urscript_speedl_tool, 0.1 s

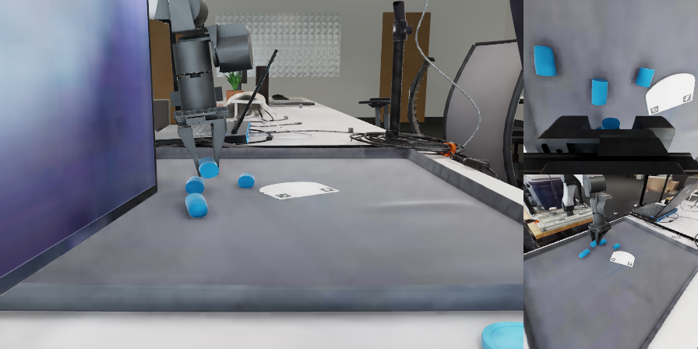R -84 137 758, 11 99 -1, 98 -10 15, 24. Camera 193, 0 19 98, 100 0 0

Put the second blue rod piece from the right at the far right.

speedl(in_tool([-0.087, 0.114, 0.013, -0.28, -0.13, -0.02]), a=5)
rq_move(174)
